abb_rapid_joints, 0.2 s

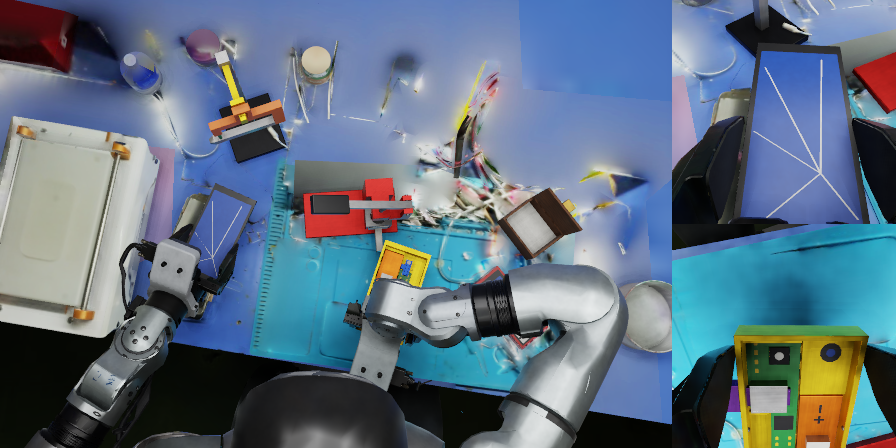R joints -84 -47 93 -38 -10 22 71, 131 -60 62, -19 -1 -98, 29 95 -6, 68. L joints 20 63 -1 -37 -54 16 7, 238 175 89, 79 -32 -52, -36 -93 2, 63. Camera 159 8 873, 14 0 -99, 4 -100 1
T_ROB_R: MoveAbsJ [-84.3,-47.2,93.5,-37.5,-10.0,22.2,71.0], vmax, fine, tool0;
T_ROB_R: g_MoveTo 67.9;
T_ROB_L: MoveAbsJ [20.2,63.3,-0.8,-36.8,-54.4,15.8,7.3], vmax, fine, tool0;
T_ROB_L: g_MoveTo 62.6;

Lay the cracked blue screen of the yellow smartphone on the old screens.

T_ROB_R: MoveAbsJ [-82.9,-47.0,92.0,-39.1,-8.8,28.1,70.4], vmax, fine, tool0;
T_ROB_R: g_MoveTo 51.9;
T_ROB_L: MoveAbsJ [24.2,61.0,1.1,-37.1,-53.2,13.7,10.5], vmax, fine, tool0;
T_ROB_L: g_MoveTo 46.7;
